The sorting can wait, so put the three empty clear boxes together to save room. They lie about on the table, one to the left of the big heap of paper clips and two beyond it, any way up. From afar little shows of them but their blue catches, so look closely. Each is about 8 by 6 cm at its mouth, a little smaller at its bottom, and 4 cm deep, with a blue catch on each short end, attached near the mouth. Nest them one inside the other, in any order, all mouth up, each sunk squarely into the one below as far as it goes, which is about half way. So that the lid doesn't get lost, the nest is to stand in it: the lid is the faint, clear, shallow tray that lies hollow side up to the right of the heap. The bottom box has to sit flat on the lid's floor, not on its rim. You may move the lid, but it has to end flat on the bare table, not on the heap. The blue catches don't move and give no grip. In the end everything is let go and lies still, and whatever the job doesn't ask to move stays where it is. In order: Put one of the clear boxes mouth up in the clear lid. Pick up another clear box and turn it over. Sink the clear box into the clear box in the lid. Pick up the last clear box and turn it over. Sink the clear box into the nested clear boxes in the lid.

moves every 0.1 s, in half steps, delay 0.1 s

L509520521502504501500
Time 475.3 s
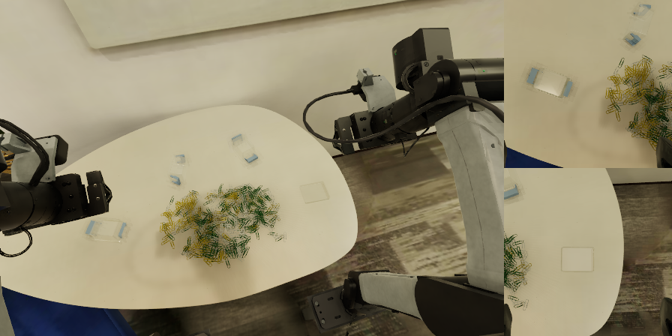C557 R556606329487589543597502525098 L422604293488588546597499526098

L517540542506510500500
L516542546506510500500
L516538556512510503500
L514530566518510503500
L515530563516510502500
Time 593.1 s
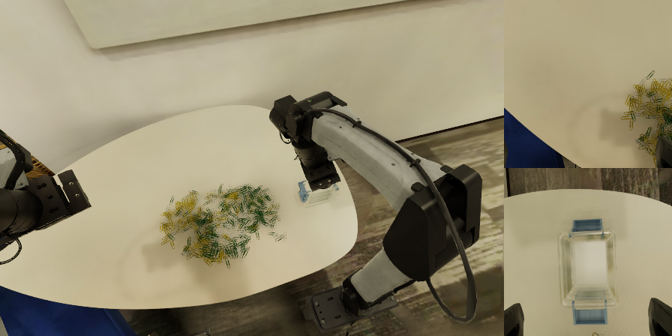C557 R544640329539591517523508403083 L413604288475589539584500554098

R500484496
R499484497506500500500
R499484497506500500500
R499484497506500500500
R499484497506500500500
R499484497506500500500
R499484497506500500500
R499486497
R500490500
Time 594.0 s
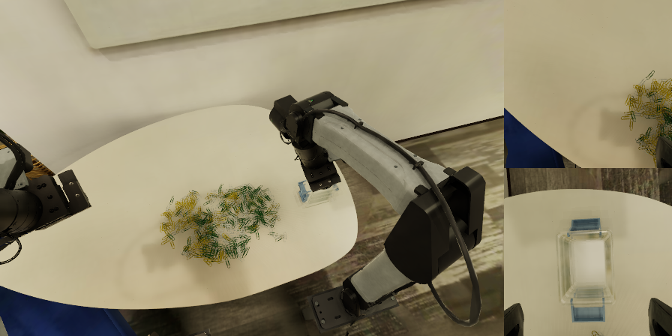C557 R544639328539591517523509403083 L413604288475589539584500554098

R502494501
R501496503
R501496503
R501496503
R501496503
R501496503
R501496503
R501496503
R501496503
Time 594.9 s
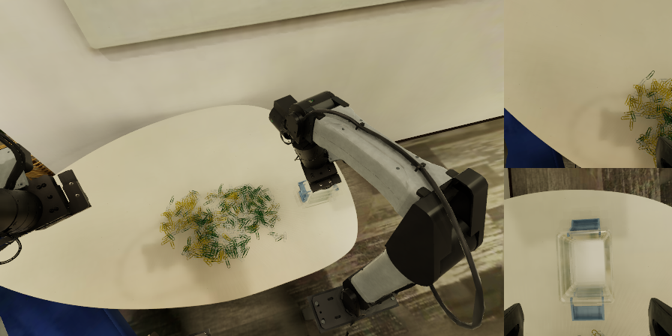C557 R544638328539590518523509403083 L413604288475589539584500554098

hold
hold
hold
hold
hold
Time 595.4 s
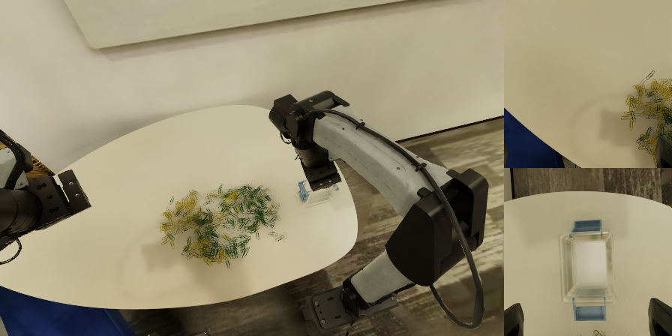C557 R544638329539590519523510403083 L413604288475589539584500554098

hold
hold
hold
hold
hold
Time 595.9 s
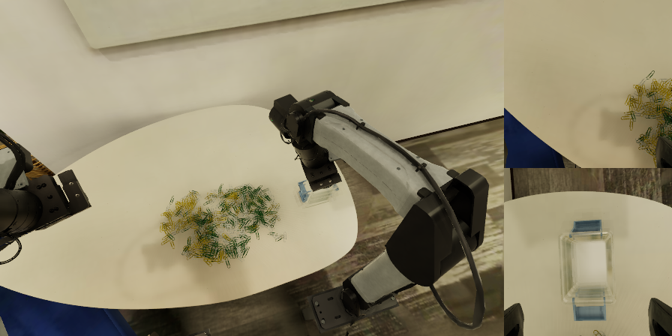C557 R544638328539590519523510403083 L413604288475589539584500554098

hold
hold
hold
hold
hold
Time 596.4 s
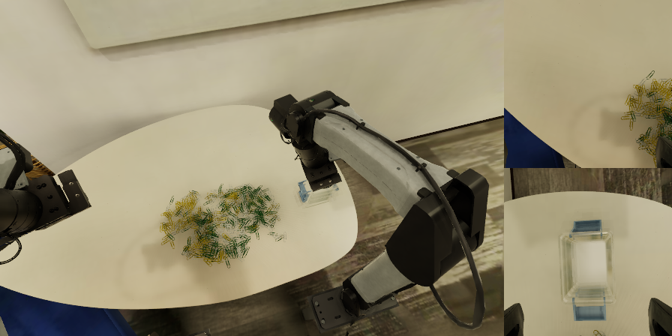C557 R544638328539590519523510403083 L413604288475589539584500554098

done
